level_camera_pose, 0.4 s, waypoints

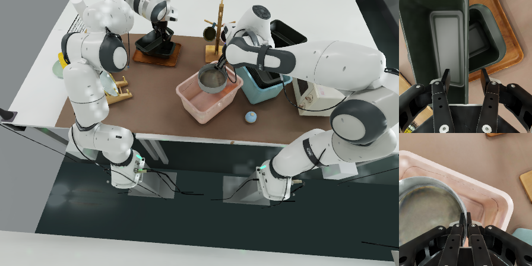R 94 704 689, -35 92 19, 42 -3 91, 6. L -232 790 1002, -20 96 19, 70 27 -65, 50. Camera 951, 1 91 42, 100 -1 0
R524676422465592519542497591006 L442698500480596519570527435050

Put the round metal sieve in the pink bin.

R516673420461591513533500595000 L442698500480596519570528435050
